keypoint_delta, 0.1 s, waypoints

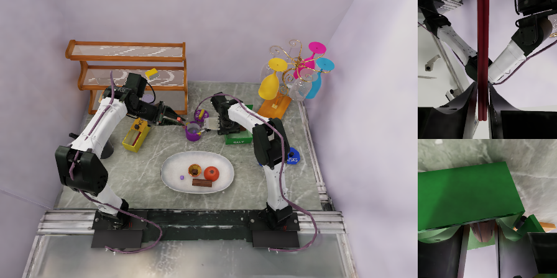R 175 938 579, 15 96 22, -11 -21 97, 28. L -69 684 445, 85 52 -3, 24 -34 91, 11. Camera 976, 4 87 48, 100 -5 0

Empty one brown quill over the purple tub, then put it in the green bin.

R501500501499502486497498510 L500500500497505489502497509
